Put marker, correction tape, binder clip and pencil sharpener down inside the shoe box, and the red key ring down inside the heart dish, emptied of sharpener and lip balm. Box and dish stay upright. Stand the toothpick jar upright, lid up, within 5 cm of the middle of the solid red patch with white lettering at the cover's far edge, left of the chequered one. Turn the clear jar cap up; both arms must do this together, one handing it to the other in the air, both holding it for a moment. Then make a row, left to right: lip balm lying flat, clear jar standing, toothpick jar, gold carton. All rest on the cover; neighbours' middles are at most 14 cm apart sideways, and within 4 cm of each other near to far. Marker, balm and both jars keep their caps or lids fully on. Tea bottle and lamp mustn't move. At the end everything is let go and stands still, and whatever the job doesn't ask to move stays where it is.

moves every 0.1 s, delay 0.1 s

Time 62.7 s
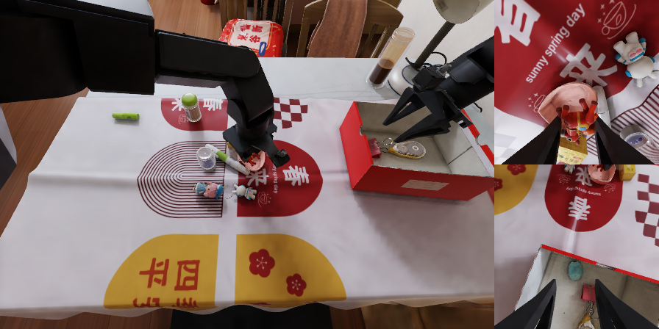C561 R570586320447584490481500598041e633521270 L501615324500600497423498437035e440527316

L506491508
L505491509
L505491508
L504492507
L502493507
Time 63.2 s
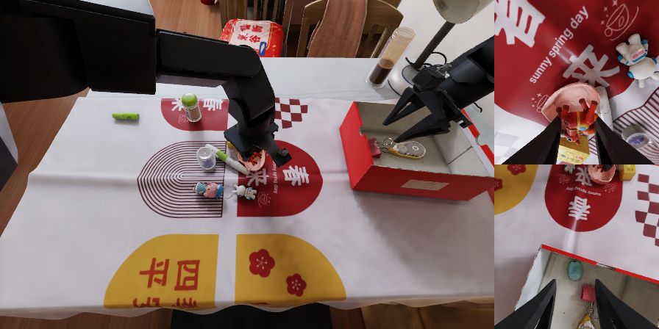C561 R570586320447584490481500598041e633521270 L502615324500600498423499437035e440527316

L502495505
L500498503
hold
hold
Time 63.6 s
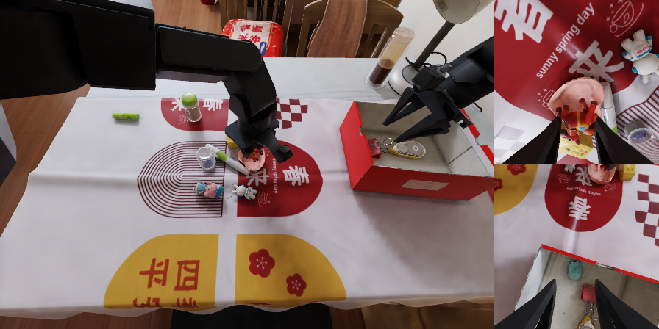C561 R570586320447584490481500598041e633521270 L502613325501600499423500436035e441525316

L500502500500502501500
L500505500500505501500
L500507499499505500500
L500509497499503500500
L499511497
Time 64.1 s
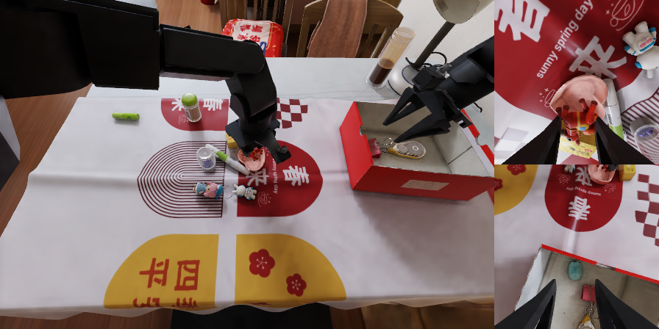C561 R570586320447584490481500598041e633521270 L502614327500600501419501441035e442526317

L500514493
L500515492
L500515493
L500512494
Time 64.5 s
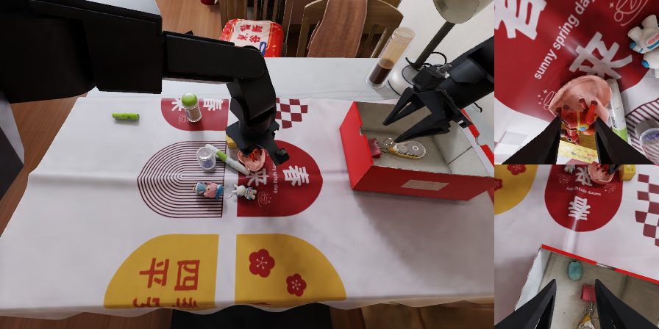C561 R570586320447584490481500598041e633521270 L502616327500600502419501442035e442527316

L499509493
L499507493
L499507493
L499507493
L499507493
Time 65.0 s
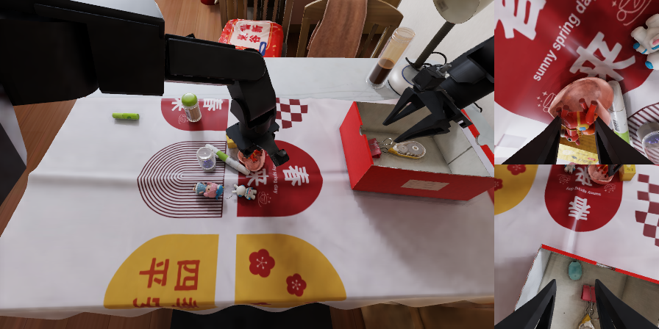C561 R570586320447584490481500598041e633521270 L502617327500600501419501442035e442528316

L499506494
L499503497
L499501498
hold
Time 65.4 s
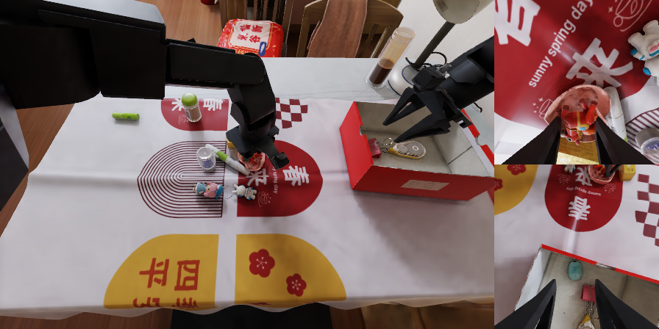C561 R570586320447584490481500598041e633521270 L502619326500600500419500442035e442529316

hold
L500501499499500500514
L499501499499500500505
hold
hold
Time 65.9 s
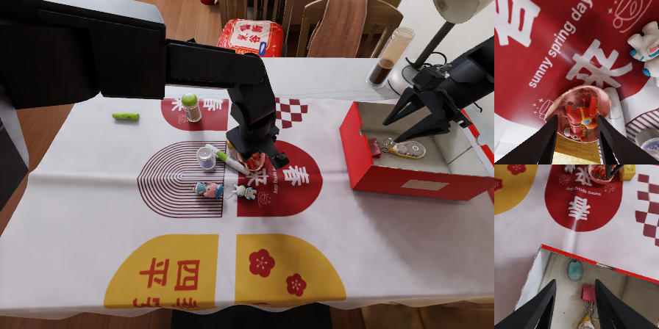C561 R570586320447584490481500598041e633521270 L502619326500600500419500442041e442529316

hold
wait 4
L500493501
L500487500
R488500500500500498523 L500476503501501500511
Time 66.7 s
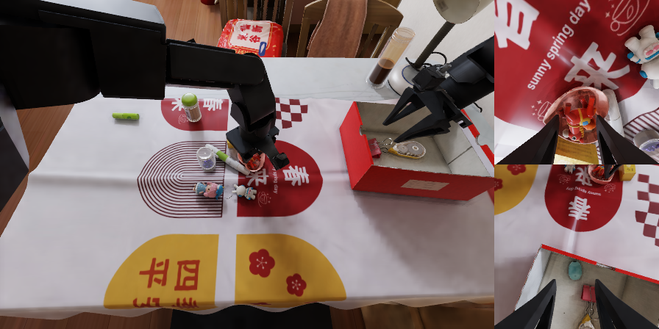C561 R570586320447584490481500598041e633521270 L502619325500600498419499441040e442529316

R476500500501500496523 L500467505502501499511
R454499499502498494513 L495460505503500498506
R436499498501496493500 L488460501501498496500
R425500494501493492500 L469466497498491492500
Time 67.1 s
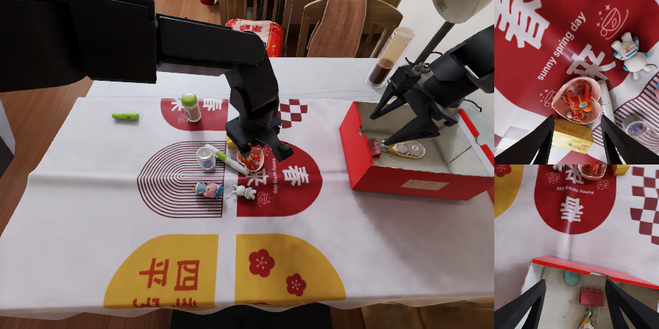C561 R562586321454588494487500599063e630519275 L502609324501600496420499440050e438523316

R426501495501494491500 L455471493497486488500
R428501493501494491500 L442477489495483486500e411501466
R428501495502495491500 L443479485493482484500e414505456
R428501494502495492500 L448484481493482483500
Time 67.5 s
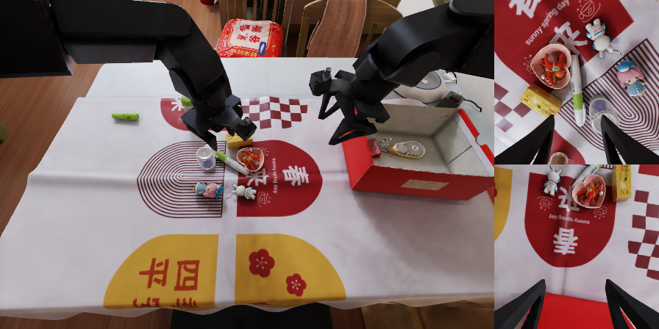C561 R536587322468594495486500599063e616519292 L483599323518598492435506424050e412519307

R429502494501495492500e439511542 L447486480493483484500
R430503495501496491500e434511538 L448483482493483484500
R427504498501498492500 L447483485493481485500
R429506500501499492500 L445485485493481485500
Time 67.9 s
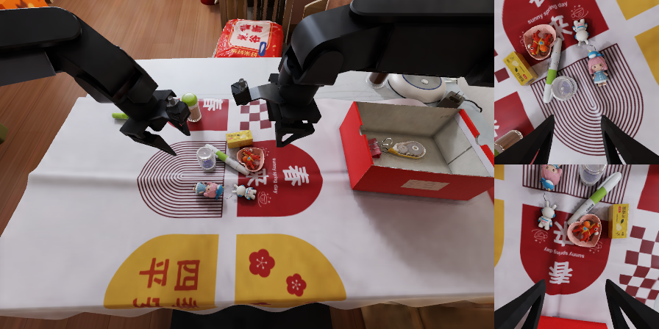C561 R510588321482598497483500599063e592521308 L462594317544589489460508409050e386520286

R431507501501499491500 L445485484493481485500
R436510502501500490500 L444486487494481487500
R437511503502501491500e417489509 L443487490495481488500
R455518503501501494500e437490503 L453491495496485492500e484497458
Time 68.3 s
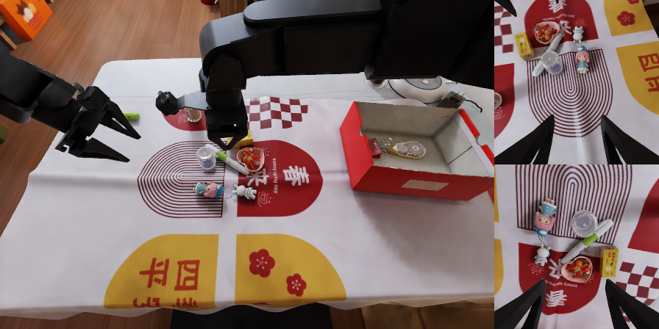C561 R484591320494600498482501598063e564522316 L442588311565575493486503401050e371518264

R474521508503500495500 L463493497497488495500
R491526508501502497500 L483495501499493496500
R497530505 L493496502
R496523497 L498497502
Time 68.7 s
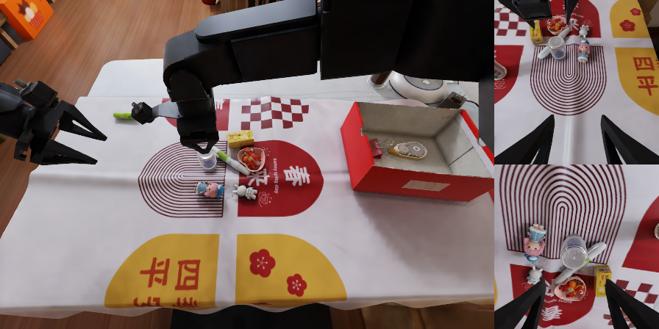C561 R476598323499600500484500599063e549520317 L430586309571570498499499400050e367517254

R494511495e490503499 L498497501
R492502499e491497500 L498497501
R494501500 L498498501
R493498501 L498499500
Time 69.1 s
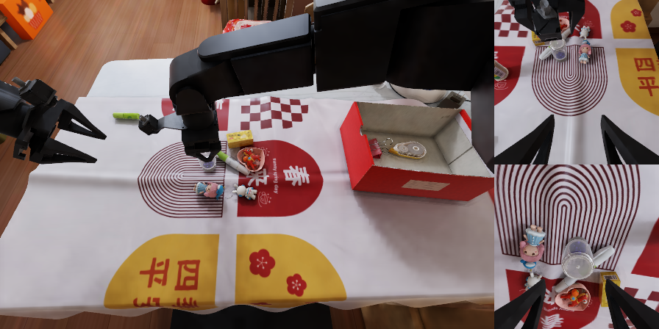C561 R476603321500600499484501599063e548523317 L430586310571570499499499400050e367517254

R494498501
R495498500
R498499501
hold
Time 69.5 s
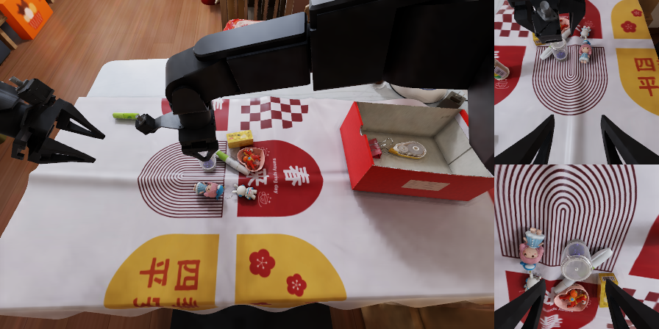C561 R475602321500600500483500599063e547523317 L430586310571570499499500400050e367517254

hold
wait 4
R499509500
R498518500
R499523499
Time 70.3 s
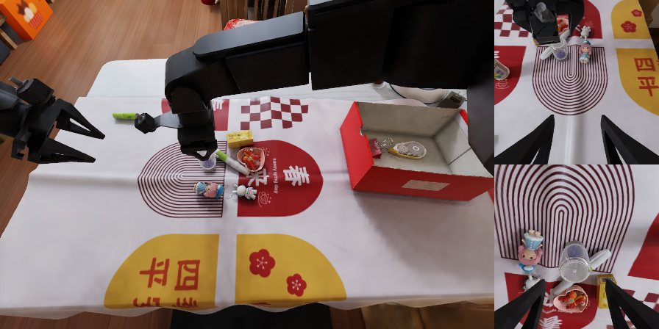C561 R474603322499600500484500599064e546523316 L430586310571570499499500400050e367517253

R501526496
R502526496
R502523497
R501515498
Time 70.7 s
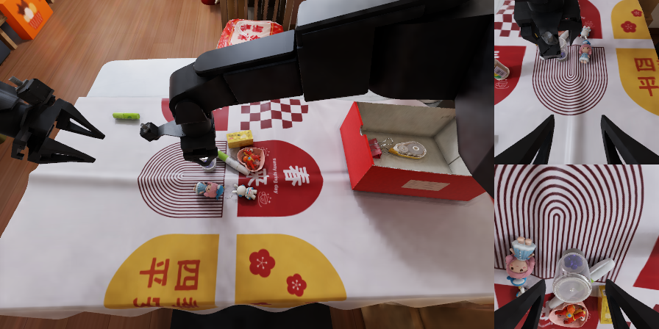C561 R474610322499600500484500599064e544527316 L430586310571570499499500400050e367517253

R501509497
R500506497500499500494
R500506497500499500494
R501505497500499500489
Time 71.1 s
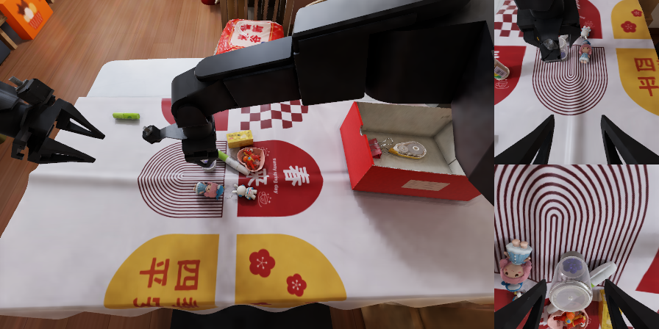C561 R474612323500600500484500599059e544528316 L430586310571570499499500400050e367517253

R501506497500500500489
R501505496500500500489
R501503497500499500489
R501501498500499500489
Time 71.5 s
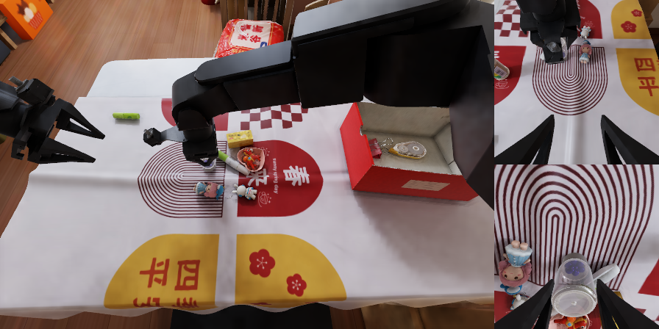C561 R474613322500600500484500599043e544529316 L430586310571570499499500400050e367517253

R501500500500500500489
R500500500500500500494
R501500500500500500494
R501500500500500500494
